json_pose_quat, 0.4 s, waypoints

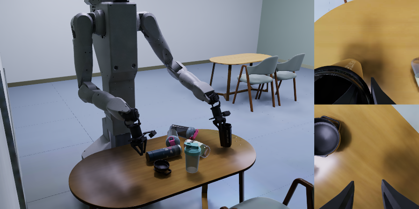R 603 -106 164, 31 15 -94, 66 -74 10, 36. L 545 485 139, 55 -1 -83, 0 -100 1, 16. Base. Head 0 65. Camera 1844 -678 932, -83 44 -34, 47 88 0
{"right": {"position": [0.603, -0.106, 0.164], "rotation": [0.015, -0.917, -0.360, -0.174], "gripper": 0.036}, "left": {"position": [0.545, 0.485, 0.139], "rotation": [0.005, 0.958, 0.000, 0.287], "gripper": 0.016}, "base": [0.000, 0.000, 0.000], "head": [0.000, 1.126]}

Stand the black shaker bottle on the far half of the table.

{"right": {"position": [0.610, -0.072, 0.151], "rotation": [0.047, -0.893, -0.430, -0.127]}, "left": {"position": [0.579, 0.499, 0.143], "rotation": [-0.001, 0.954, 0.003, 0.299], "gripper": 0.000}}
